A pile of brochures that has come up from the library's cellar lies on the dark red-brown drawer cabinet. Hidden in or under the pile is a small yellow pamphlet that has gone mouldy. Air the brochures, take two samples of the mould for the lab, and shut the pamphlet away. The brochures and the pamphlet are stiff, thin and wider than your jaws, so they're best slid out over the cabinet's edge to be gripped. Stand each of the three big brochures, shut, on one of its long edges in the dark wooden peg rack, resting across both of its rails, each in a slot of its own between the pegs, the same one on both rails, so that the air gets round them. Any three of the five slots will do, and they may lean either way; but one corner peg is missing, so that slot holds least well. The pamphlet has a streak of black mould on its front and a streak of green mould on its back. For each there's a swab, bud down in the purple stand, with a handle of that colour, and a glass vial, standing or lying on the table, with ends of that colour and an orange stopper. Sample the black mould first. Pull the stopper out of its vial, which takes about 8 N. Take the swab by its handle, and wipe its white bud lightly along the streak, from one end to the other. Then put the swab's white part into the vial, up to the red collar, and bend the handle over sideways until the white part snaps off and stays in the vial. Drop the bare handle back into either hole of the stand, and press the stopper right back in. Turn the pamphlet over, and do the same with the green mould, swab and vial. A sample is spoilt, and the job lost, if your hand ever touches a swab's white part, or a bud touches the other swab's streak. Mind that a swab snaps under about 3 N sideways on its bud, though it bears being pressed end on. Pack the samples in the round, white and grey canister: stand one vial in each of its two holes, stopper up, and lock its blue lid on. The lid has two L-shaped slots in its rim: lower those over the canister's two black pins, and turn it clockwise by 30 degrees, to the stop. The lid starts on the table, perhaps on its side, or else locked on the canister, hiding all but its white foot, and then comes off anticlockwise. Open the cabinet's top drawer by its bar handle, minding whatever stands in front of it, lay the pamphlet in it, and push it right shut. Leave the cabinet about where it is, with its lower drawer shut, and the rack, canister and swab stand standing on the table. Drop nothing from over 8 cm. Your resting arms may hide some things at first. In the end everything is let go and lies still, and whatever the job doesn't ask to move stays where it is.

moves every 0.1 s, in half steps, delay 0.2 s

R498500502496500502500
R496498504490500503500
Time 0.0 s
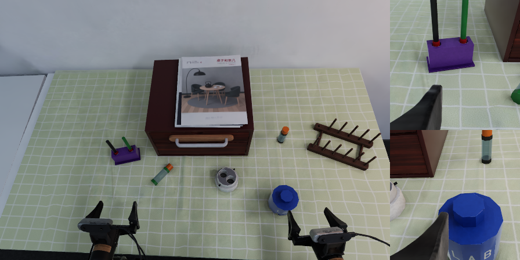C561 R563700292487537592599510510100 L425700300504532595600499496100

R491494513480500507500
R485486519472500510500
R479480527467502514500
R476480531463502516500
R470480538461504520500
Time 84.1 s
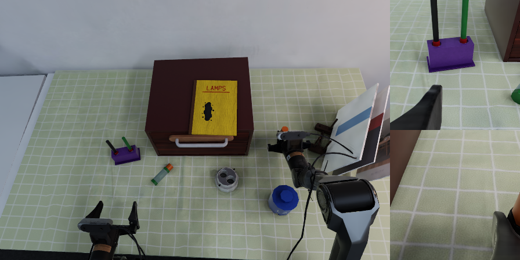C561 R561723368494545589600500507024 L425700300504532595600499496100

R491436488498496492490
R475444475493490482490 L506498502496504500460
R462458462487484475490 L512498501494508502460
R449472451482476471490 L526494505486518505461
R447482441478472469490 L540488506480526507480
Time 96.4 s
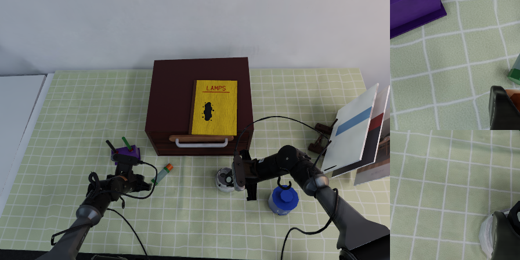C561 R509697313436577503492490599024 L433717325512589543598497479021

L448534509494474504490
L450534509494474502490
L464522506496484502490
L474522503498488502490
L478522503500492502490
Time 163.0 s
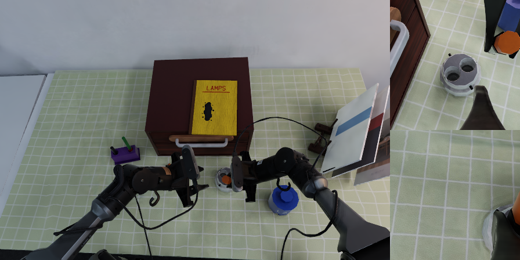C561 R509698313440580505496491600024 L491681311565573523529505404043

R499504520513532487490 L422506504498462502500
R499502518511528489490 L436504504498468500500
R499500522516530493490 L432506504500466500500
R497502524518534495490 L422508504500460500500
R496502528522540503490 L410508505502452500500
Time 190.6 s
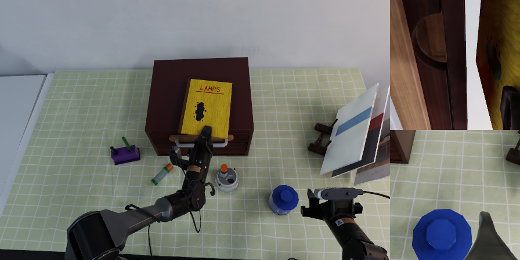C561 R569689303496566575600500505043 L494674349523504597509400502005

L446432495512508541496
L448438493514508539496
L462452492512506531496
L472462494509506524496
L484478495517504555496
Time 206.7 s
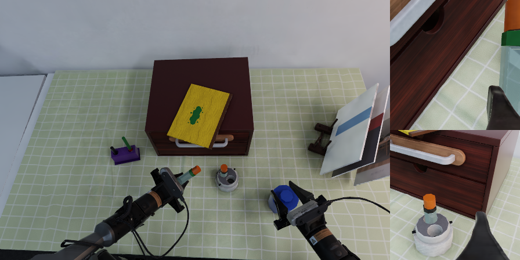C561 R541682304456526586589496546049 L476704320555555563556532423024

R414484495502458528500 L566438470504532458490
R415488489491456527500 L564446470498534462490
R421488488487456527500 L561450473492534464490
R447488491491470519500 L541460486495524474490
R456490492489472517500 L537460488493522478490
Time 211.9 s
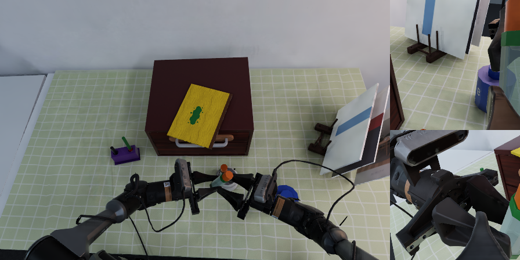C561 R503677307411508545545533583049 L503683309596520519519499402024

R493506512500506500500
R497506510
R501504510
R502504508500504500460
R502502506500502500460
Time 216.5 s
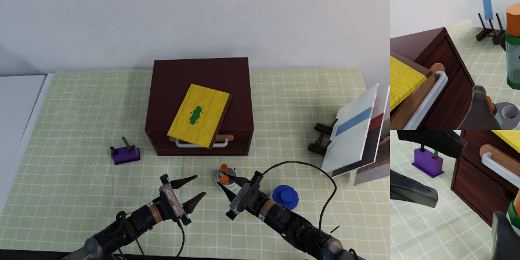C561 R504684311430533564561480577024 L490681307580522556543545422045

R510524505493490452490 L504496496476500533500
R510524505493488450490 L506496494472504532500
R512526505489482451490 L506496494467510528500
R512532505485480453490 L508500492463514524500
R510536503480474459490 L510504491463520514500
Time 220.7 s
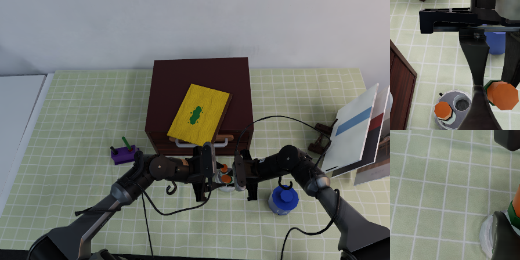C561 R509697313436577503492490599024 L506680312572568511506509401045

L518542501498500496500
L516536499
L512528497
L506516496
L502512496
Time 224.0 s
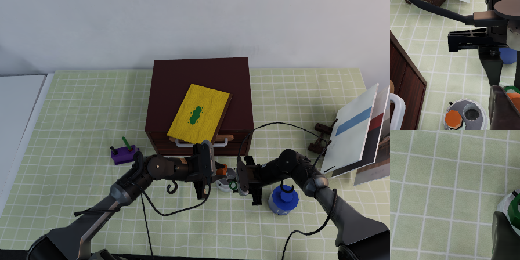C561 R513705311441581499490495599024 L505678314576564514508513401021

R493482512504502504490 L432516500487476513490
R487474513506502506490 L430538506485468513490
R483468511506502506490 L431554512483460515490
R483464511506502508490 L429558518485456513490
R482460509506502508490 L429558522487454513490
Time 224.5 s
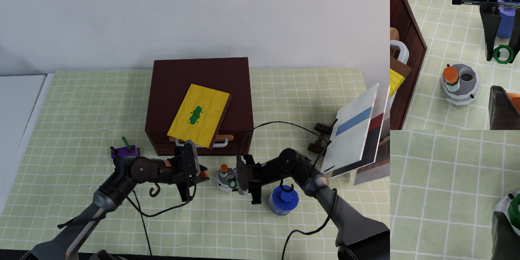C561 R513704312440580500491494599024 L493680313568572517519505402021

R482460507504502508490 L429558524489454513490
R486470507504502506490 L451538517492468508490
R488476507504502506490 L449536515494468506490
R490478507504502504490 L443542517492464506490
R492480506 L453534513494470504490
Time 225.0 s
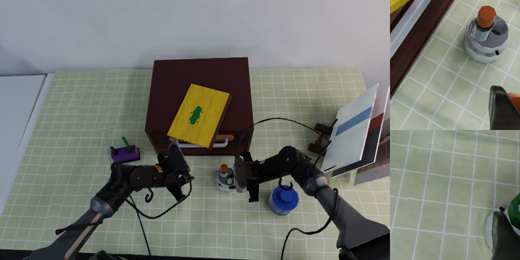C561 R510700313438578501491492599024 L481691317554579527546499411021

R494482506 L449538515492468506490
R496484506 L441544517492464508490
R496484506 L451536515494470506490
R498488504 L447542515494468506490
R498490502 L441552517492464506490
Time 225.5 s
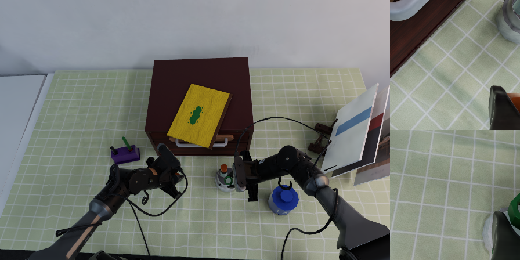C561 R509698313437578502492491599024 L471699321543583534564498424021

R498492502 L451546515492470506490
R498492502 L447550515490468507490
R498492502 L441554517490464509490
R500492504 L449548513492470506490
R500492504 L445552513492468506490
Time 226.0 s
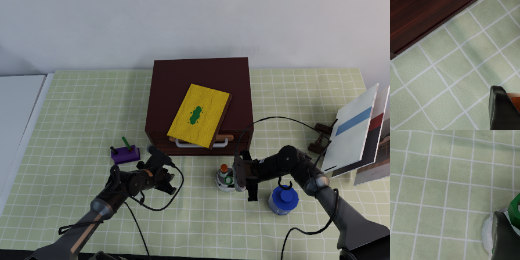C561 R509698313437577502492491599024 L462707324532587538580497440021

R500492504 L439556517490466507490
R498492504 L447548513492470504490
R498492504 L449548511492472506490
R500494504 L452546509492474504490
R500496502 L454546509492474504490
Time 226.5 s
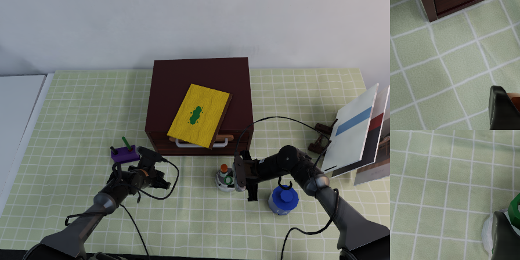C561 R509698313437577502492491599024 L451717328520590539591498459021

R500496502 L466532504494484504490
R500496502 L476530501496488502490
R500496502 L480530499498492502490
R500496502 L482530497498492502490
R500496502 L484524497498494502490
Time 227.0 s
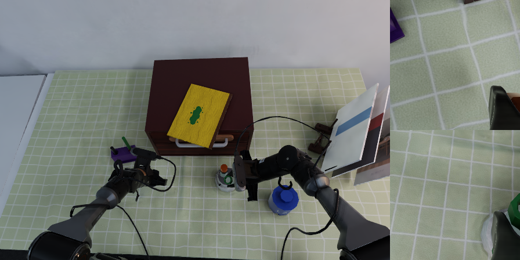C561 R509697313437577502492491599024 L445723330513591539596499471021

L488522497
L490522495
L490524493
L490522493
L492518494
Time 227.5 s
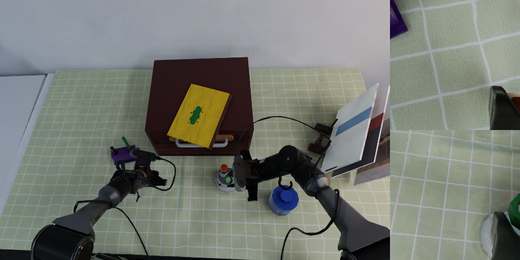C561 R509697313436577502492490599024 L444727331512591539596499474021

L492518494
L492514492
L492512492
L492508492
L492508492
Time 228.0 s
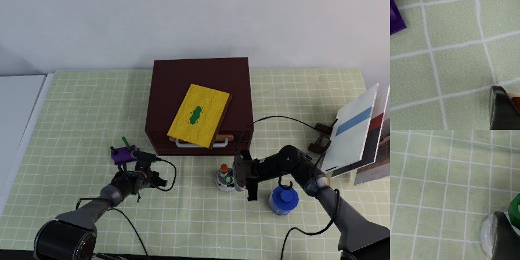C561 R509697313436577503492490599024 L444730331512591539597499474021

L492506492
L492506492
L491508490
L492508492
L492506492
L492506492
L492506492
L492506492
L492506492
L494506492
L498504494
hold
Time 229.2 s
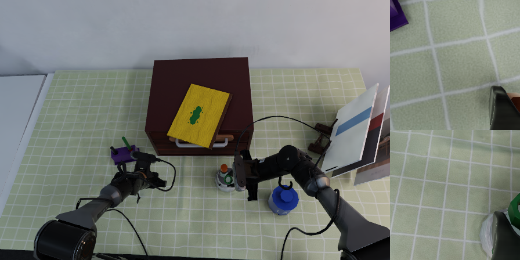C561 R509697313436577503492490599024 L443730330511592538597499474021

hold
hold
L500500500500500500524
L500500500500500500524
L500500500500500500518
hold
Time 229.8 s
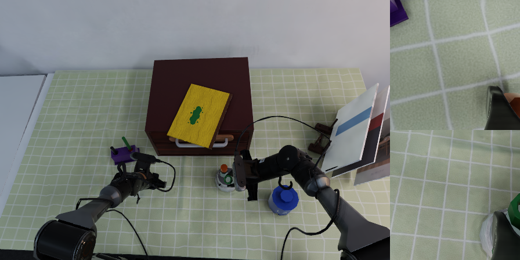C561 R509697313436577503492490599024 L443731330511592538597499474033

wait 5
L500498500
L500496500
L500478500
L500460500
L486434505500494500500
L475414511502488500500
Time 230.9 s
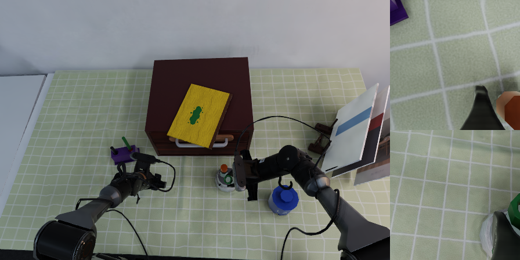C561 R509697313436577503492490599024 L443730329511592537597499474043

L447402519502476498486
L427398522502466498486
L420402538502466500493
L423408550500468500500
L443428555500478500500
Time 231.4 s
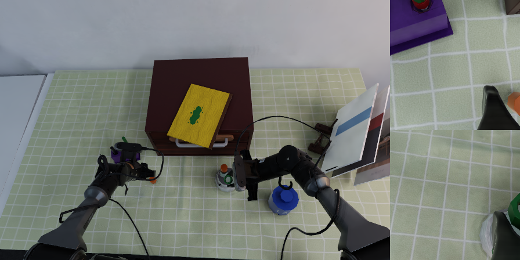C561 R509697313436577503492490599024 L434713333506592540599499488030

L463454550498488500500
L476476539496494500500
L484482533496496500500
L487484527
L491486521
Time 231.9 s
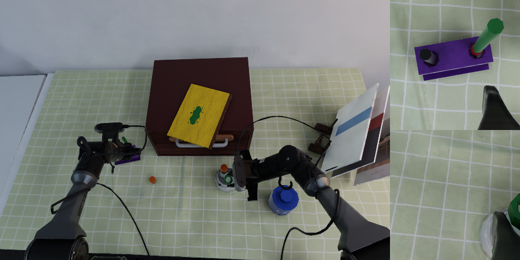C561 R509697313436577503492490599024 L424702344501591541600499500030

L493488516
L493490514
L495490514
L495490514
L495490516
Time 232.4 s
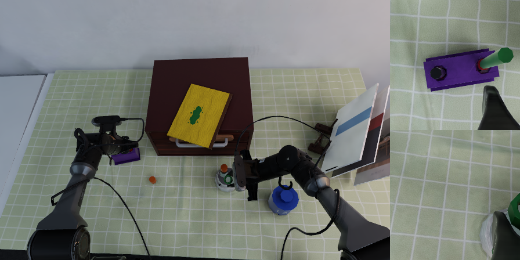C561 R509697313436577503492490599024 L422700348500591541600500501030

L499492510
L500494506
L502494502
L502496500
L502496500
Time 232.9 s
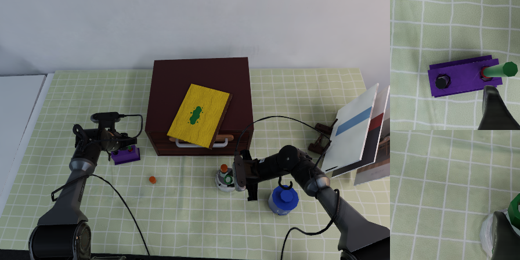C561 R509697313436577503492490599024 L421699351499591540600500501030

L502496500
L502496500
L502496500
L502496500
L502496500
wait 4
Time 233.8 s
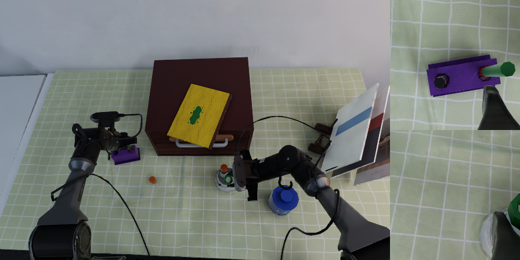C561 R509697313436577503492490599024 L421698351500592540600499501030

L500504504498498500500
L500508506
L501518512
L499526516
L499530522
L500532528500500500500
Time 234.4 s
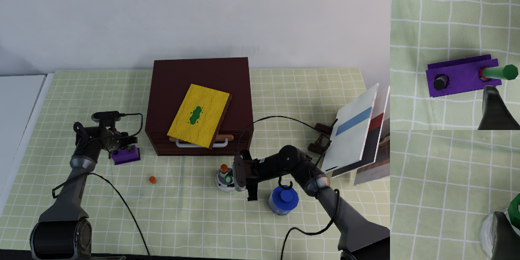C561 R509697313436577503492490599024 L421700351500592538600499501030

L500532528
L502530528
L501522522
L501514518
L503504514
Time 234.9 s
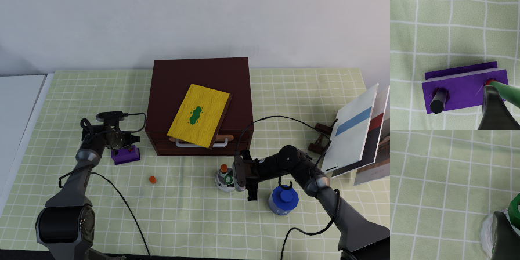C561 R509697313436577503492490599024 L421708355500593536600499502030

L502500508
L502498506504500500470
L502498506504500500470
L502498506504500500485
L502498506502500500490
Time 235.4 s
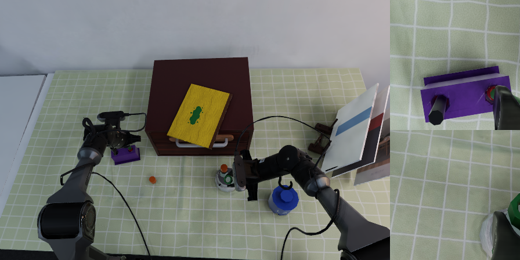C561 R509697313436577503492490599024 L421709357500593536600499502013

L502498506502500500490
L502498506504500500490
L502496504
L502494504
L502484504
L500472502
L500454498502500500490
L502440496
L502434492500500500490
L499432490
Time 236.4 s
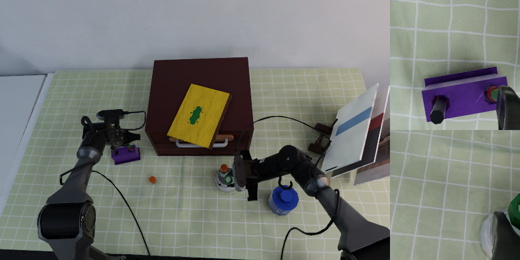C561 R509697313436577503492490599024 L421706357500593536600499502011

L499434490
L497436490
R498492508500504502490 L506424492508502502490
R497482516500508506490 L512414491514504501490
R497482514500506506490 L512430493514504501490
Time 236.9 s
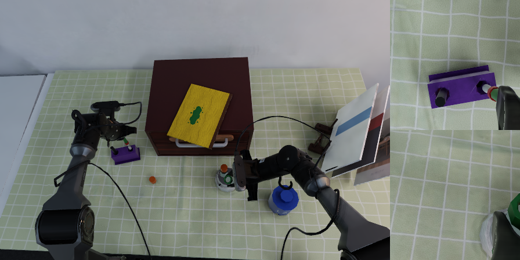C561 R509697313436577503492490599024 L421695357501593536600499501011

R492460531501514510490 L522412491520508501490
R491436547499522516490 L537392486526512501490
R488414565499528522490 L549370483532518502490
R486402571497530526490 L553360481536520500490
R482404573496528528490 L553362479536520500490
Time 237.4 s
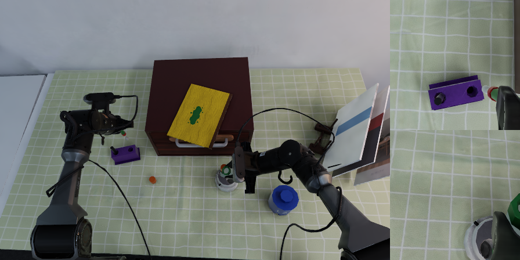C561 R507689320433573510501487599024 L424678356502588547600499497011

R482410575494526530490 L555366477536520500490
R482432577492522529490 L559394477530520500490
R484450577489520527490 L563420474526520499490
R486468567491516521490 L557444477520516499490
R486480567491514521490 L565468476518518499490
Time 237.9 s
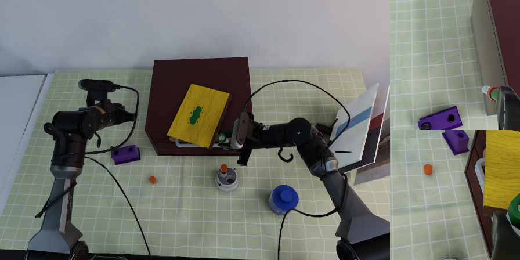C561 R503669336423559525522488597024 L436653354510575566599502484011

R486486573491512521490 L575486476516518499490
R486490577493512520490 L577498476514518499490
R490498569495512518490 L577506476514518497490
R491502557495510514490 L577510474514518497490
R495506550497510512490 L577510474514518497490
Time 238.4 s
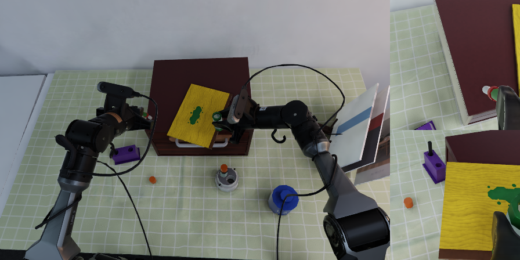C561 R500665350418550529531496595024 L451650350520569569595502470011

R498506536497506510490 L551502481512512497490
R501510524496504506490 L543500484512512497490
R503514516498504504490 L541498484510510497490
R503516512 L543500484510510497490
R503516510 L537498486508510498490
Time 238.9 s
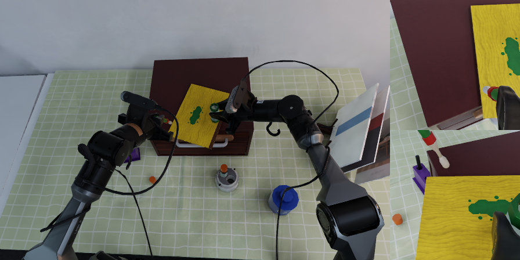C561 R498666357417546532535500594024 L464654346529565570591503459011

R502520508 L529498488508508498490
R502520508 L523496489508506498490
R502520506 L520496491508504498490
R502520506 L518494491508504498490
R502520506 L516494491508504498490
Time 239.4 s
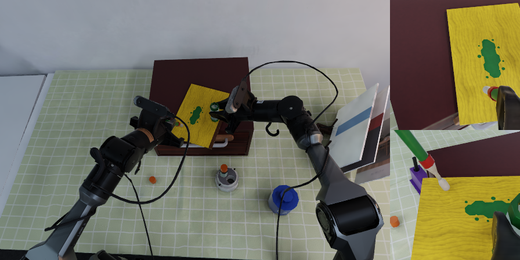C561 R498666358417545533536499593024 L472655344534563570588503454011

R502520506 L516494491506504498490
R502520506 L514492491506504498490
R502518504 L510492491506504498490
R502518504 L504492494
R502516504 L502492496
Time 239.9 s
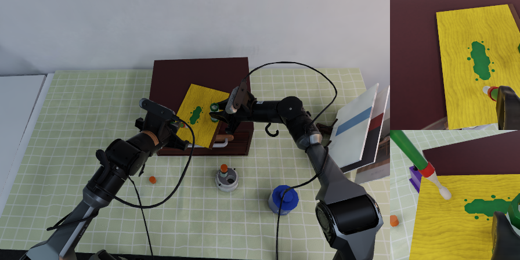C561 R498667358417545533536499593024 L475656343536562570587504451011

R502514504 L502490496
R502514504 L500490496
R502514504 L500490494
R502514504 L500490494
R502514504 L500490496
R502514504 L500490496
R502512504 L500490494
R502508504 L500490496
R502504502 L500490496
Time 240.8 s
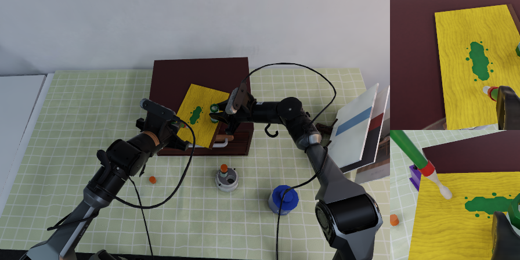C561 R498668358417545533536500593024 L475656343537562570587504451011

L500490496
L500490496
L500490496
L500492496
L502496496
hold
